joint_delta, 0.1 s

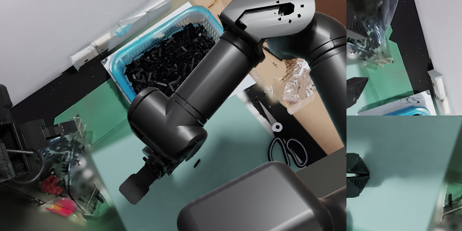R joints -87 -10 104 -118 -87 72 -7, 227 46 18, -3 8 -100, 95 32 0, 5. L joints -61 73 -59 -114 153 58 68, 388 231 140, 15 -18 -97, -17 -97 15, 70. Camera 155 51 1010, 17 -9 -98, -46 -89 0

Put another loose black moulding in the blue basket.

R456470455499426531487495 L500500500500500500500501
